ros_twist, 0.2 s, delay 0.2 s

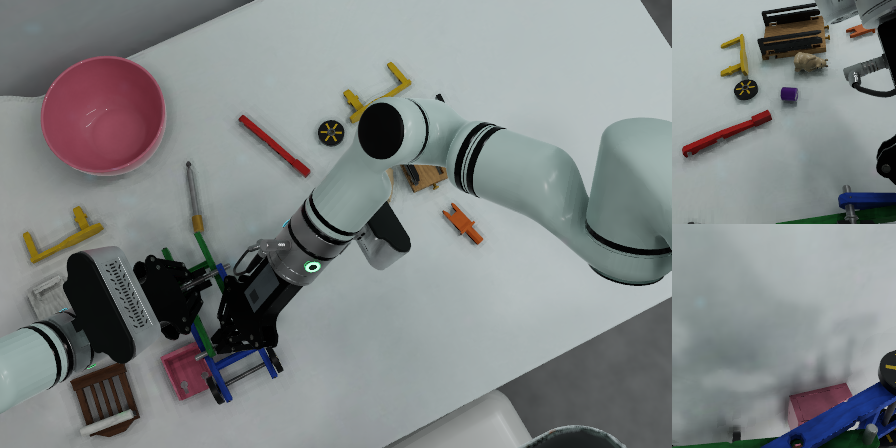R 298 104 78, -18 72 -67, -96 1 26, 6. L 370 101 82, 15 -64 -75, -98 1 -21, 8. Camera 171 35 949, 21 -11 -97, -47 -88 0

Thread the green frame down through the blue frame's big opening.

right_twist: {linear: {x: -0.022, y: -0.041, z: 0.002}, angular: {x: 0.00, y: 0.00, z: 0.00}}
right_gripper: {position: 0.000}
left_twist: {linear: {x: -0.021, y: -0.037, z: -0.001}, angular: {x: 0.00, y: 0.00, z: 0.00}}
left_gripper: {position: 0.000}
